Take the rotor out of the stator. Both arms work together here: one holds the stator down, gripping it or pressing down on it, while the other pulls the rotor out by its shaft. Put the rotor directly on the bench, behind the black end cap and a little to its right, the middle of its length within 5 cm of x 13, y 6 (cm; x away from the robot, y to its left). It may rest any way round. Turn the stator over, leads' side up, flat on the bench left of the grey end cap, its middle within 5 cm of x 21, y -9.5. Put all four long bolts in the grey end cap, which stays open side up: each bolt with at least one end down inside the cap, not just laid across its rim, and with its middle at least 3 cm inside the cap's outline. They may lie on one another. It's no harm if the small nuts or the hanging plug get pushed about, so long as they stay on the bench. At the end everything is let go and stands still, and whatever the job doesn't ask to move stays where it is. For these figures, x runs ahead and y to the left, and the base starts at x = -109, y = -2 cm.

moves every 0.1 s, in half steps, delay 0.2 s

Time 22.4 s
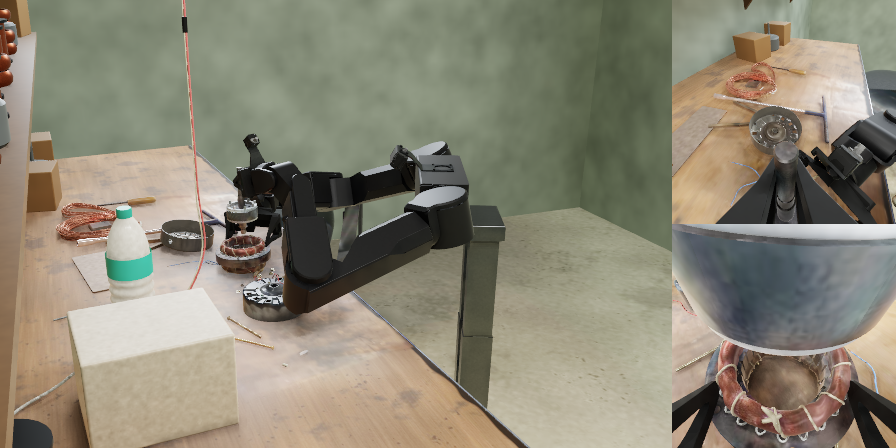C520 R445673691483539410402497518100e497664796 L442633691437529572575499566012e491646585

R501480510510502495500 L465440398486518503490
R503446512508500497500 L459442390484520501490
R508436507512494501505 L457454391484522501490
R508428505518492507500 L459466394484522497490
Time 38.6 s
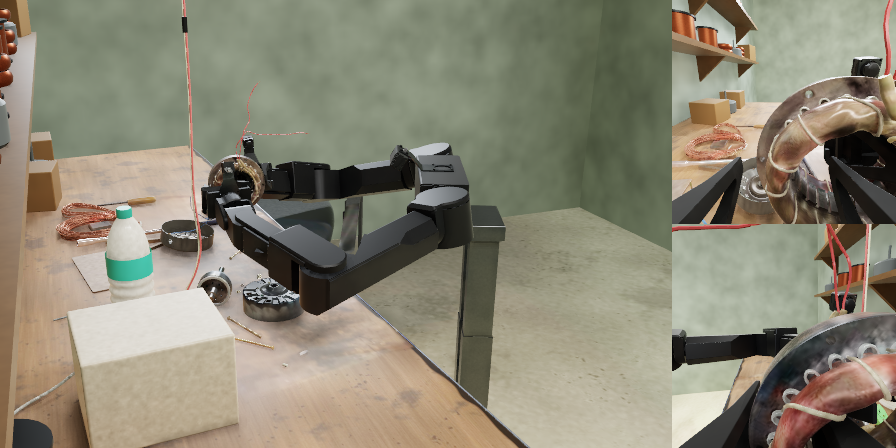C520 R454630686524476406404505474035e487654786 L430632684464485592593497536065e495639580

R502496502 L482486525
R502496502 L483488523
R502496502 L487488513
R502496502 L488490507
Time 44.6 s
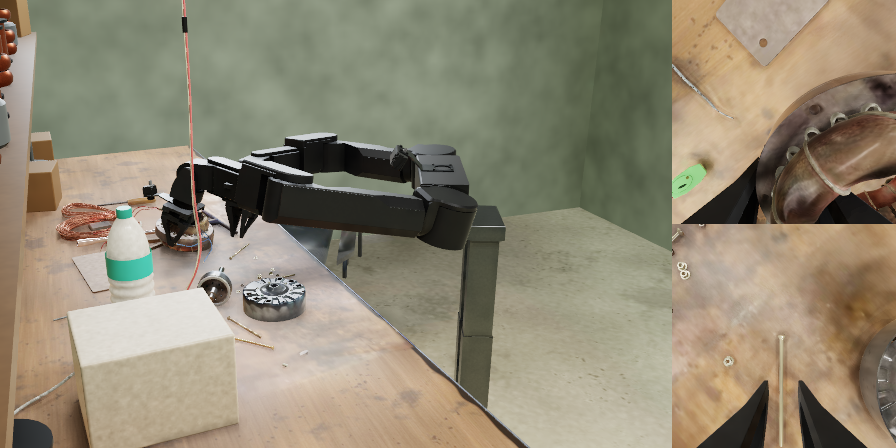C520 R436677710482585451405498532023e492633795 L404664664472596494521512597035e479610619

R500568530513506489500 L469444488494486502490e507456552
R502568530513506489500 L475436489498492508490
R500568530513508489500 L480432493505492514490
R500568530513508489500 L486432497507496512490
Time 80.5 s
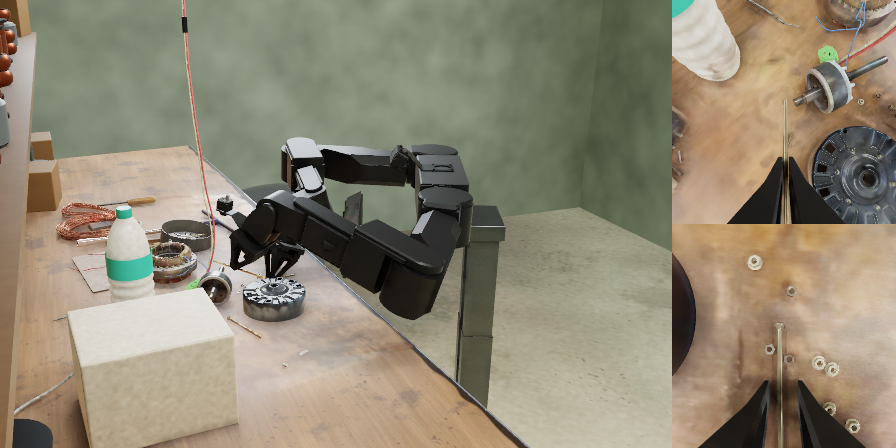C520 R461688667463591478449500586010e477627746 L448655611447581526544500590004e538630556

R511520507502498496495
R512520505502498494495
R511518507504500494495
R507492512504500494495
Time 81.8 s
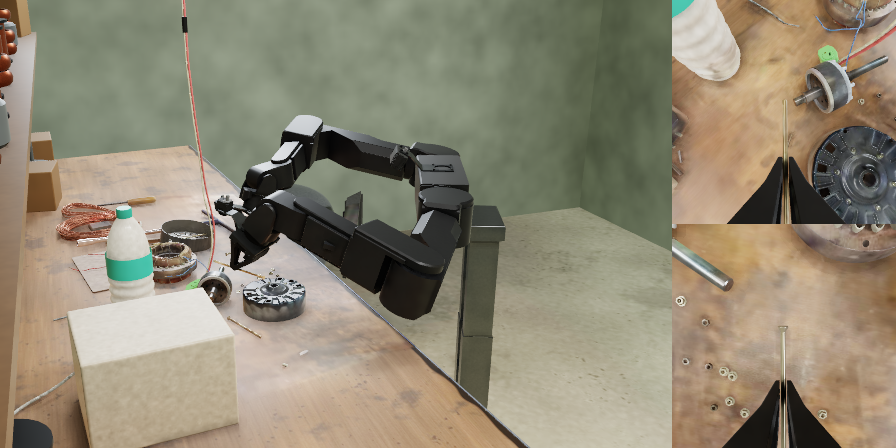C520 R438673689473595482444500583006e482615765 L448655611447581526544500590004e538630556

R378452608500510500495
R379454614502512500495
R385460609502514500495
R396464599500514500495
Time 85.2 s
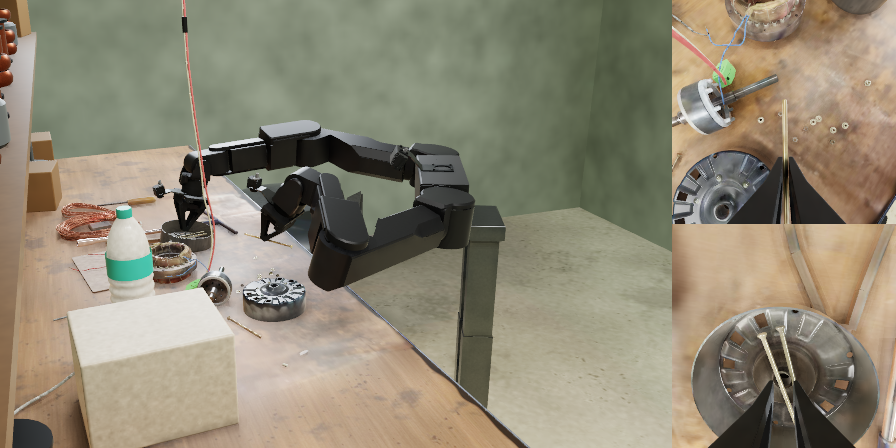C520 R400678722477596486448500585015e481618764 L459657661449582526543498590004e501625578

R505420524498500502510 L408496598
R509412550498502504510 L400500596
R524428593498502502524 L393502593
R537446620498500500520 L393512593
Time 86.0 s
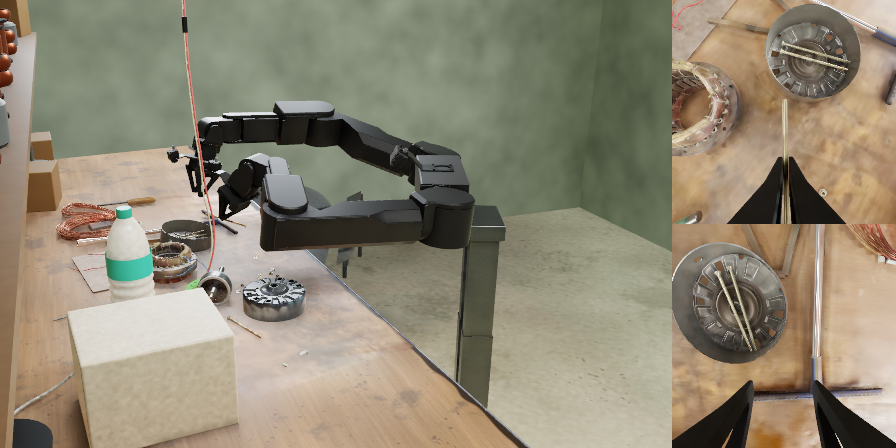C520 R408658751477596486449500586049e492609785 L424659702448581527547500589004e475624619

R530510572 L402512576500494498496
R521508547e526488525 L410510564502492500496e490516605
R511506517e512480503 L436508538502492500496e496514572
R508502505 L463508522504492496496
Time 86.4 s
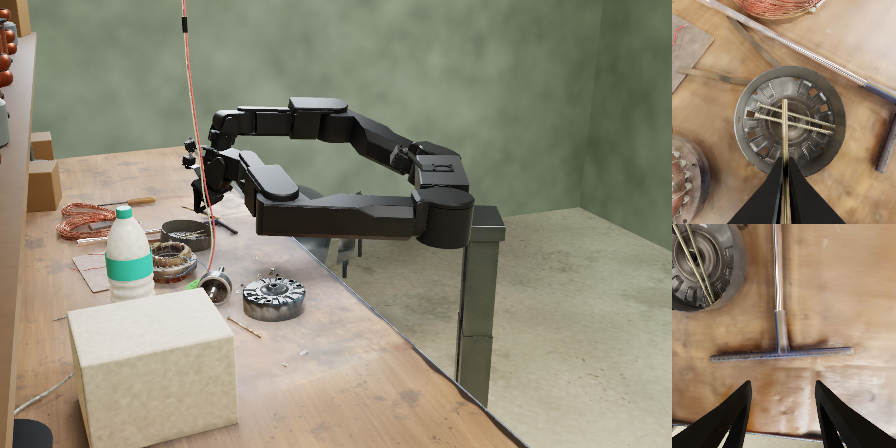C520 R414658767477596485449502586049e500610797 L408661718447581527547501588004e471625638

R506504496 L483496509
R506508496 L490492501
R506506496 L498490502
R506506496 L500490502
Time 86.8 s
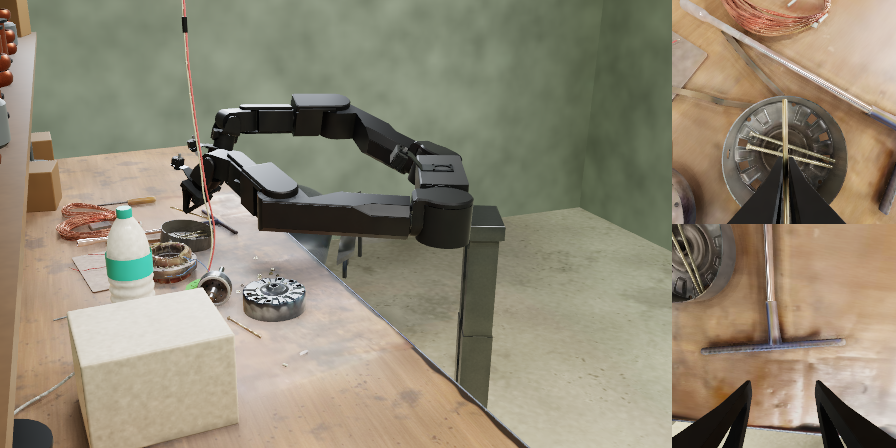C520 R415658769477596486449500586049e501607797 L401664722447581525544501590004e470626648

R504506496 L500490504
R504506496 L500490504
R504506498 L500490504
R504506498 L500490504
R504506498 L500490502
R504506496 L500490502
R504504498 L500492502
R504504498 L500494502
R504504498 L500494502
R502504498 L500496500
R502504498 L500494502
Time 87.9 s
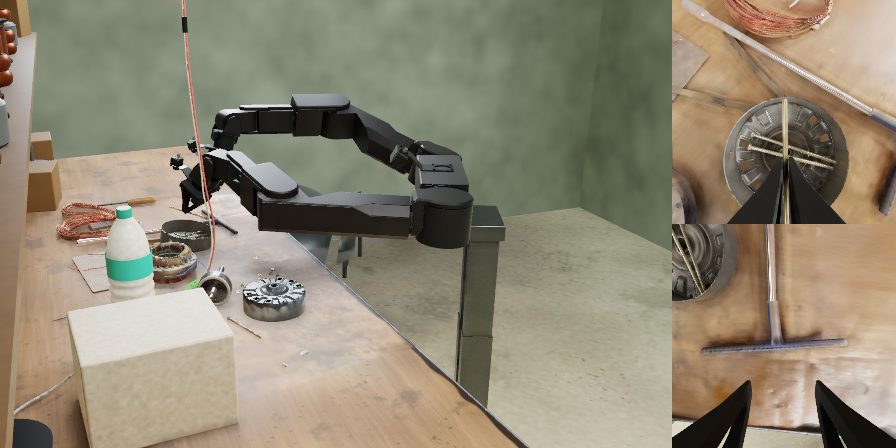C520 R415658768478596486449500586049e501607797 L401663723447581525544501590004e470626648

R502504498 L500494502
L500496500
L500496502
R502504498 L500496502
R502504498 L500494502
L500496502
L500496502
L500496502
L500494502
L502494502
L500510502
L500524504
L500548504
L500574506
L504578506
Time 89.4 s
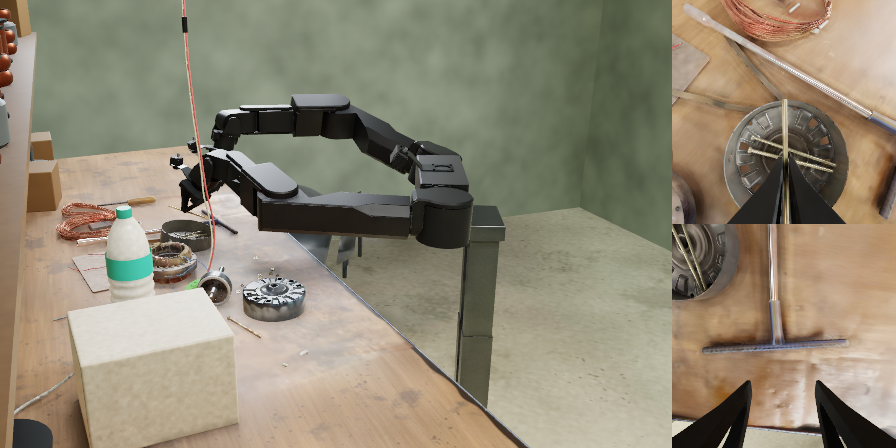C520 R415658768478597486448500586049e501607797 L400664723446580526544500590004e470627648

L502564504
L502538502496502500514
L502524500496500500511
L502514502498500500508
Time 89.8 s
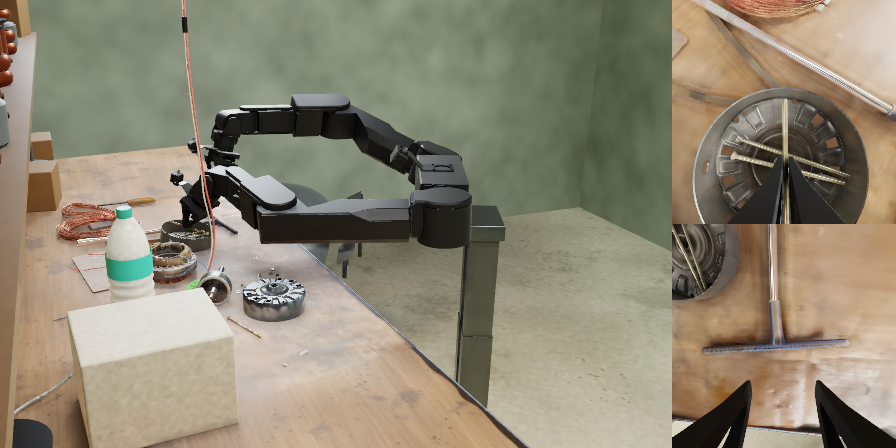C520 R415658768478597486448500586049e501607797 L400675724447581527544499590005e470634648

L502514504
L502482502
L504448500
L523426480498502502500
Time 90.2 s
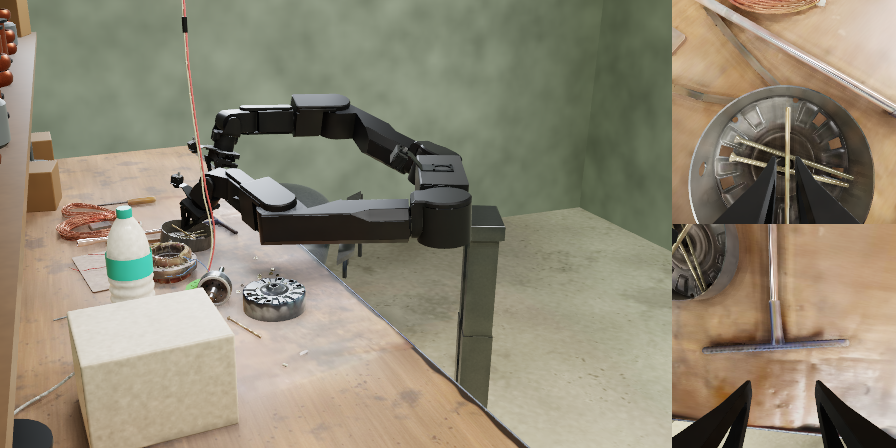C520 R415658768478597486448500586049e501607797 L400676724447581527544499590014e470633648

L540408461498504504500
L574428435500510504500e507480391
L590448414500510502500e511494371
L606462413500516500506
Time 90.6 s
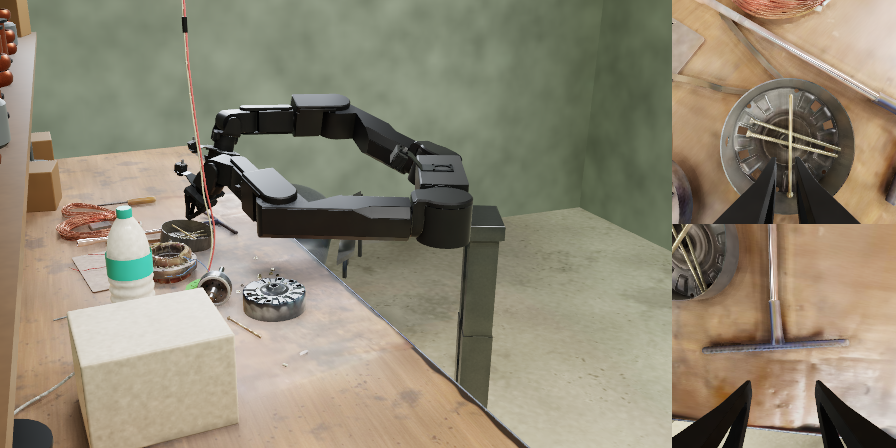C520 R415658768478597486448500586049e501607797 L407663716448582525544501590014e471628638

L613466418498516500506
L613466418498516502506
L611460417498516504500
L610468413498514504500
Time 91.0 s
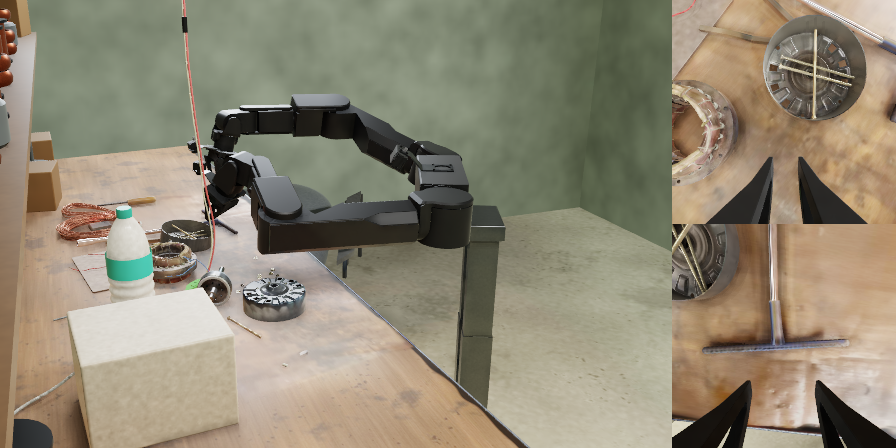C520 R415658768478597486448500586049e501607797 L426659696452584527549499587020e476627614

L610476411498514504500e565472391
L612486408496514502500e575472391
L604486401494510506500
L592504402496512502500
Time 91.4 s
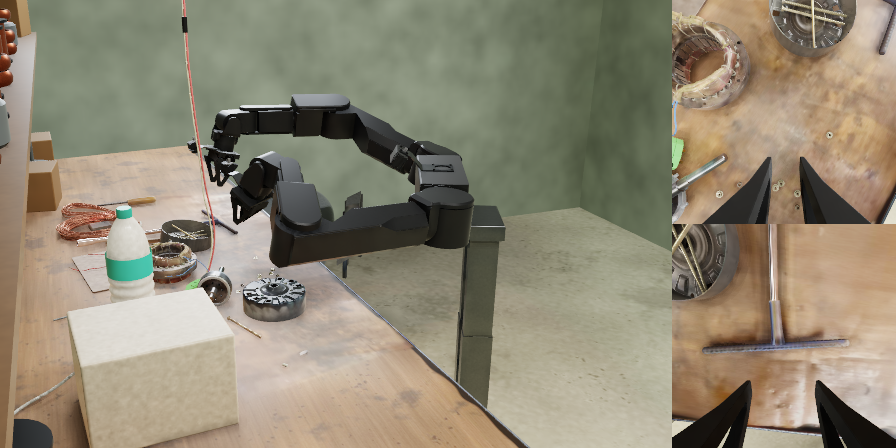C520 R415658768478597486448500586049e501607797 L446654678455584530555499584021e488625592

L580508401496514500500
L553516390498510498500e618512400
L533528386498508496500e622518412
L504534373496504496500
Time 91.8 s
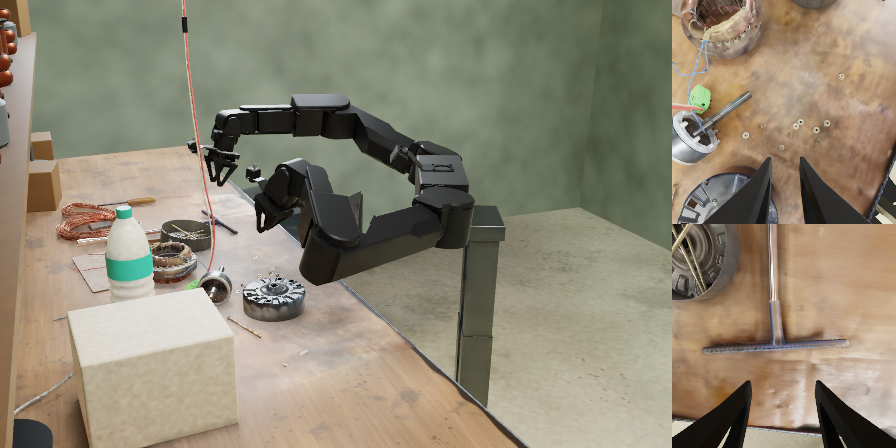C520 R415658768478597486448500586049e501607797 L460654658458584534563500578021e508626572

L484540375498506494500
L461544366497502492500
L449544361497500492500
L449552369497500490500
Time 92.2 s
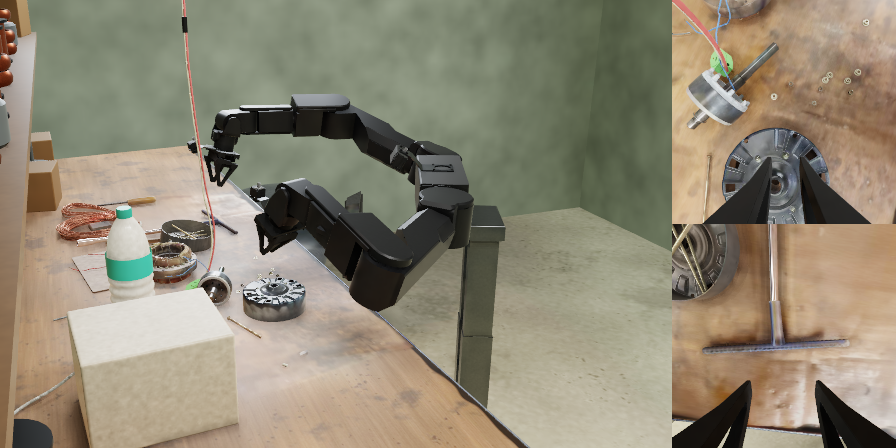C520 R415658768478597486448500586049e501607797 L460660635463586535572503570021e527629560

L452556375497498492500
L464562404498496494500
L475568427499494492500
L492572462500498494500
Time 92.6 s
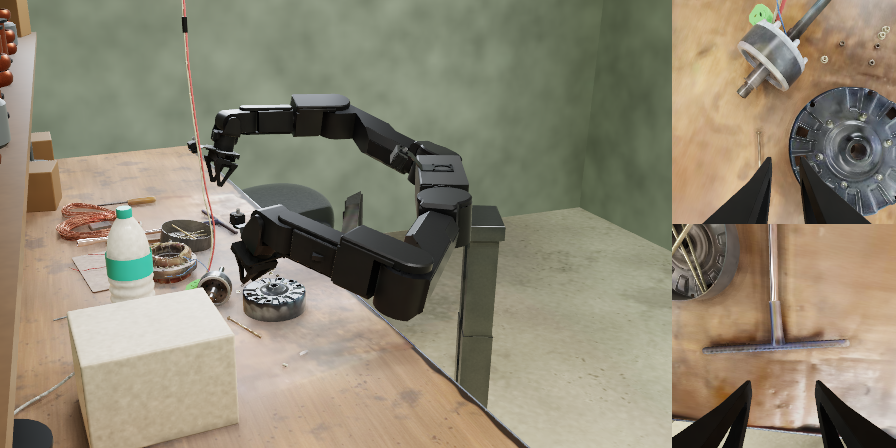C520 R415658768478597486448500586049e501607797 L452667617466587536575502566021e534631557

L499574478498494496500
L509560489498498494500
L512546493498500494500
L506526494
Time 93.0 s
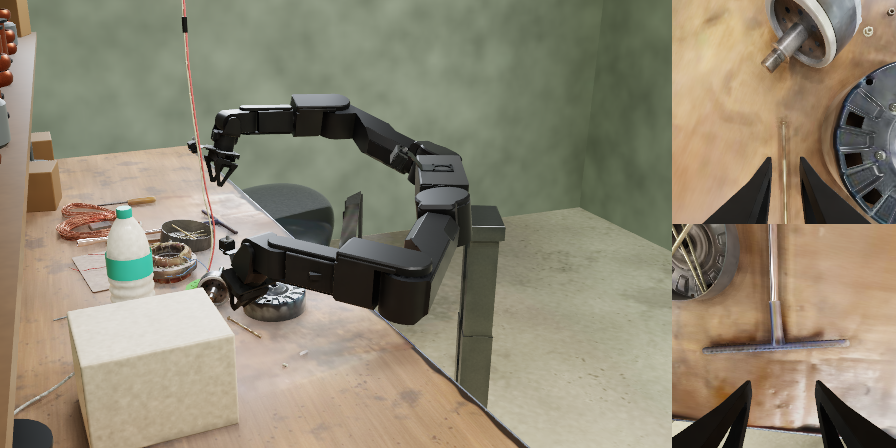C520 R415658768478597486448500586049e501607797 L449680610467587536574500567021e534633557

L506518494
L506514494
L506512494
L506512494
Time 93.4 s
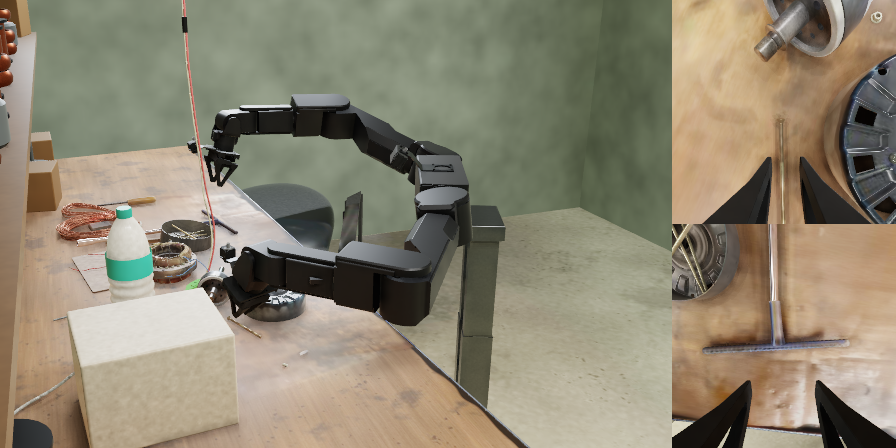C520 R415658768478597486448500586049e501607797 L449682610467587536574500567021e533633557

L506512494
L506514494
L506514494
L506510496
L504506496
L504506496
L504506496
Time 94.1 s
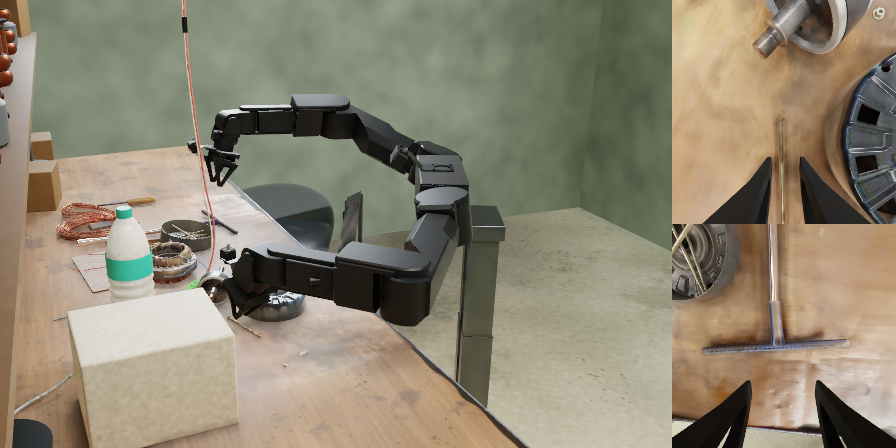C520 R415658768478597486448500586049e501607797 L450683610468588536574500567021e533633557

L504506496
L504506496
L504506496
L504504498
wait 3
L504504496
L507508491
L511516485498498500500
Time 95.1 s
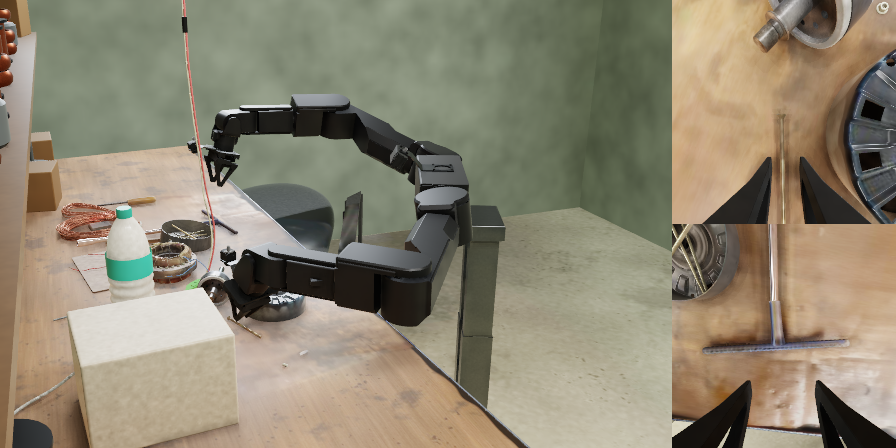C520 R415658768478597486448500586049e501607797 L450684609468588535574500567021e534633557

L511520483498496500500
L509520491
L506516502
L503512508
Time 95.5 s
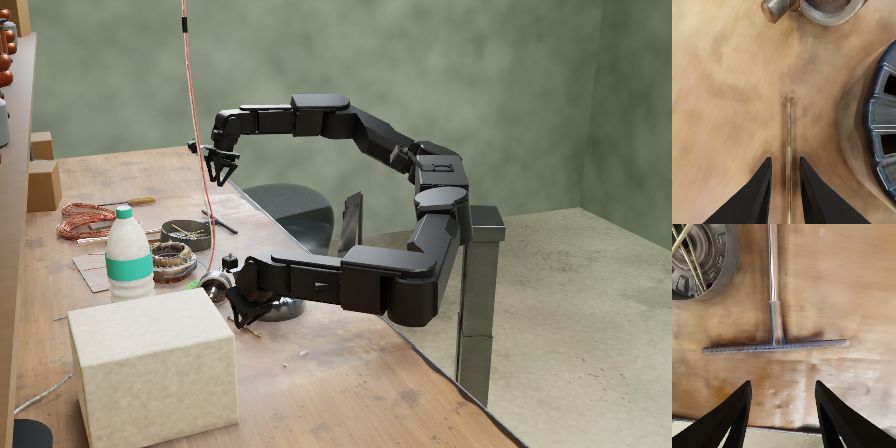C520 R415658768478597486448500586049e501607797 L452687605467588533572501569021e536633556

L503514508
L504518506500502498478
L504520506500502496478
L504518502498500496491
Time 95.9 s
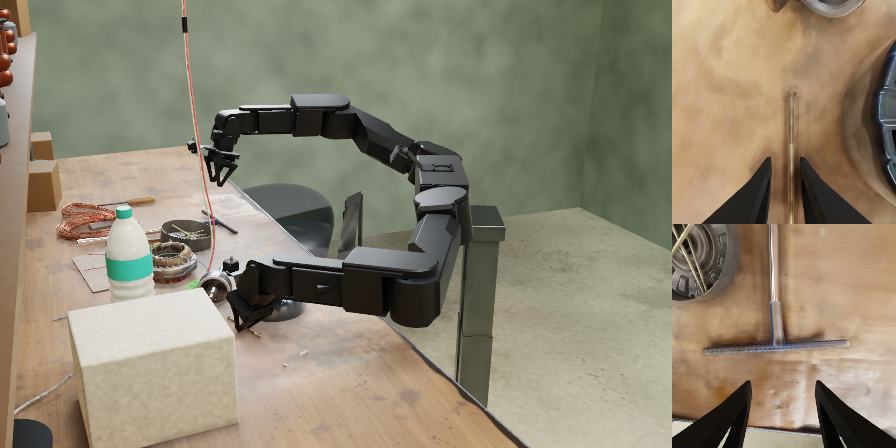C520 R415658768478597486448500585049e501607797 L452688606466588534573501568009e537633556

L504518500498500496495
L504516498498500496495
L504516500500500496495
L502486500
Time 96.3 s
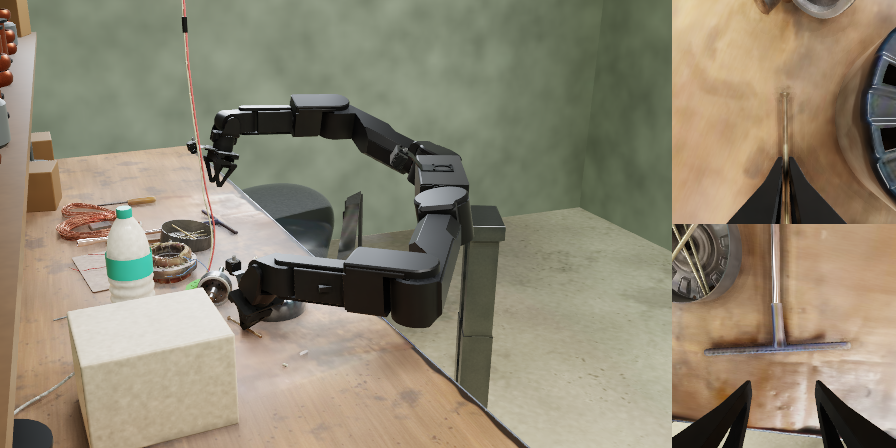C520 R415658767478597486448500585049e501607797 L452688606466587535573501568005e537633556

L502458498
L496412508
L489372517502498506495
L498380566503500512495
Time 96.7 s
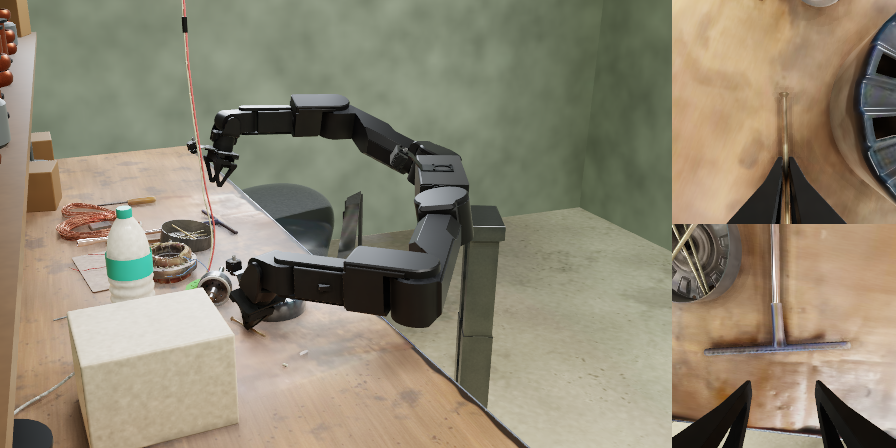C520 R415658767478597486448500585049e501607797 L455684605472590533572497569005e537633556

L517412611505502514495
L541438654505514510495
L547444657502514508495
L541442652503512510495
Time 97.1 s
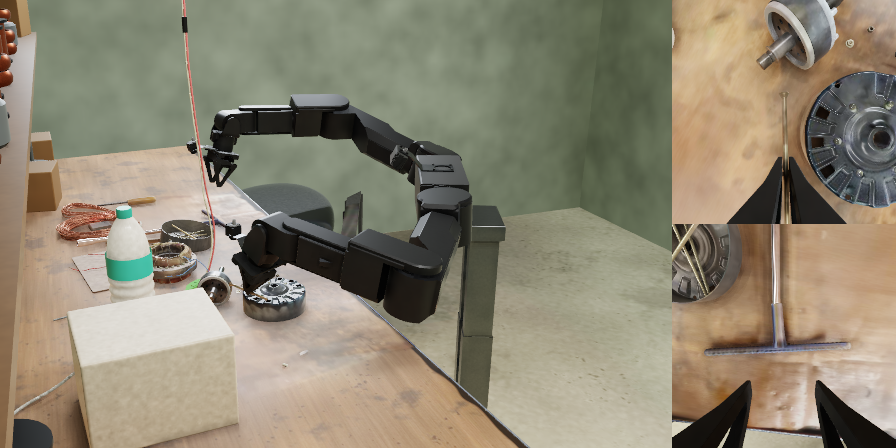C520 R415658767478597486448500585049e501607797 L455669615466589532567498574005e536631556

L537446650503512510495e414494535
L521454643503512510495e399492548
L506462640503512510495
L486474627502508508495
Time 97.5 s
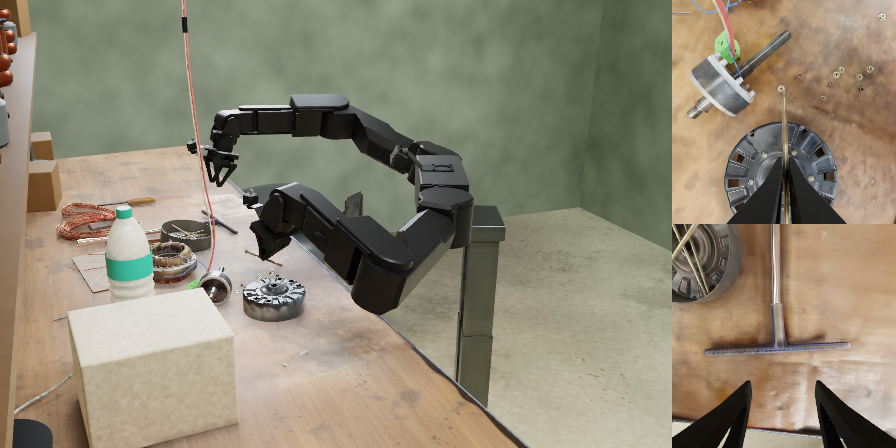C520 R415658767478597486448500585049e501607797 L461659645463586535567498574005e520629564

L471472624502508508495
L447482615502504506495
L422484609502502506495
L406492602502498504495e420476599
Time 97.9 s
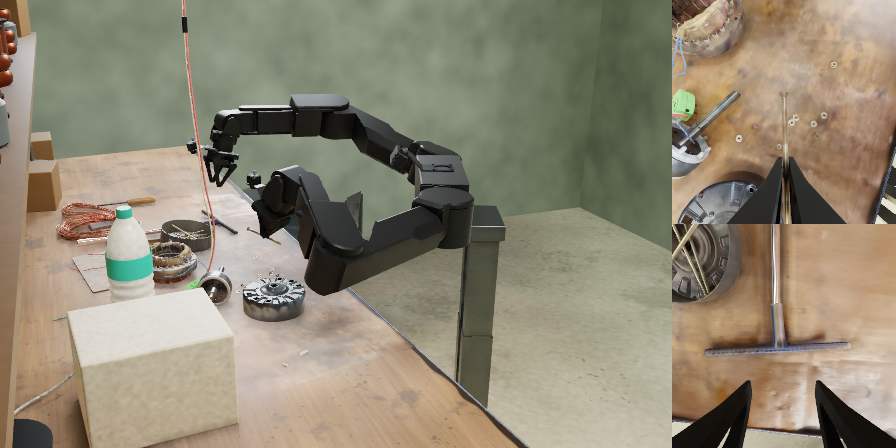C520 R415658767478597486448500585049e501607797 L456657669462585537570500572005e499628579

L396494598502496504495e428478602
L392492597502496504495
L390492597504496504495
L389498595502494504495
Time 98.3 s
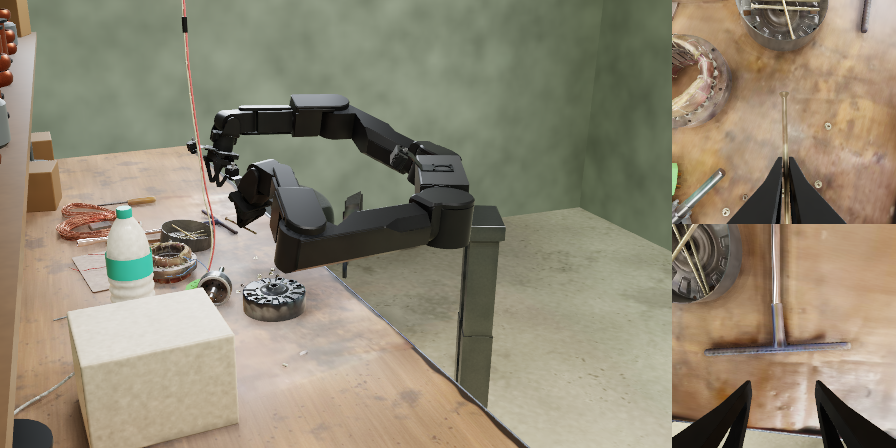C520 R415658767478597486448500585049e501607797 L440659686461584538570500572005e485626596

L389502595502494502495
L394502597502494502495
L391504593504492502495
L408506576502492500495e479512613
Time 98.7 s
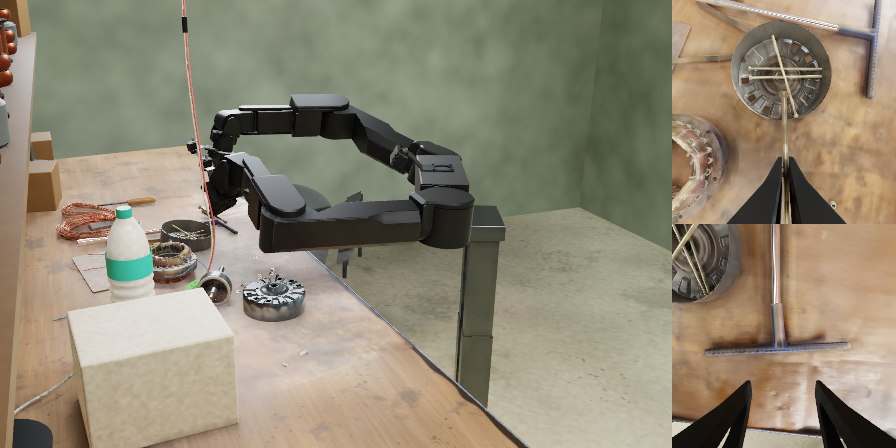C520 R415658767478597486448500585049e501607797 L417659709458582540570501572005e474626620

L419508557502492500495e486512601
L452506537506494496495
L469498516504492498495
L489492509
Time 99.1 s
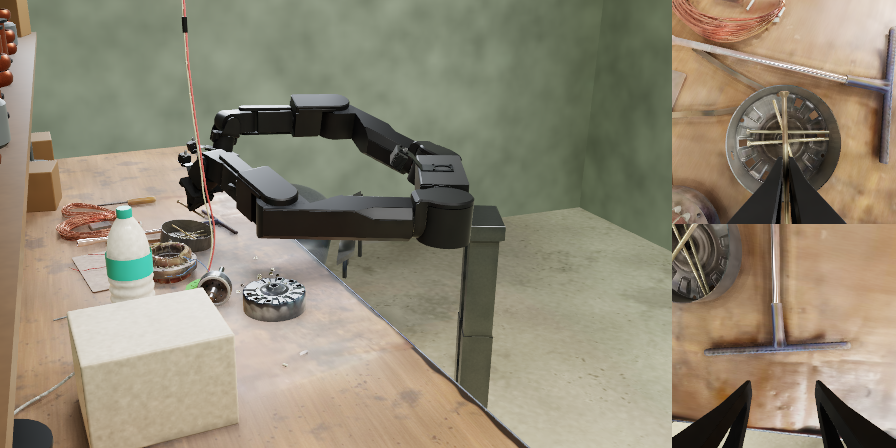C520 R415658767478597486448500585049e501607797 L403661722456581539568502573005e471627638

L494492504
L500490508
L500490508
L500490508
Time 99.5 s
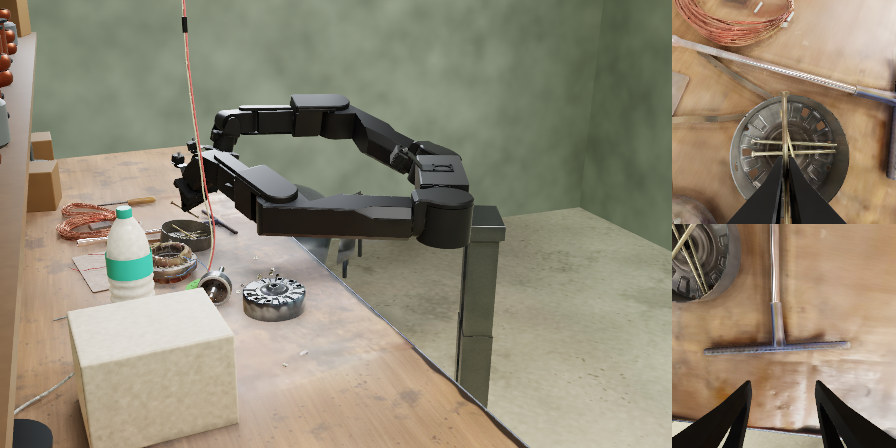C520 R415658767478597486448500585049e501607797 L401662721456581538567501574005e471627642

L503490510
L503490510
L503490510
L503490510
L503490510
L503490510
L503492510
L502494508
L502494504
L500496500
hold
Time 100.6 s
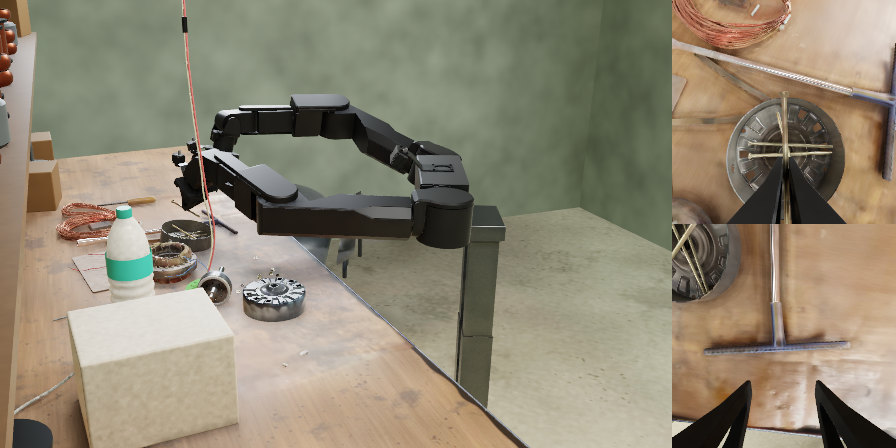C520 R415658767478597486448500585049e501607797 L401661723456581539567500574005e471627642

hold
L498510500
L498522502
L496548502498500498495
L498576506
L500580504
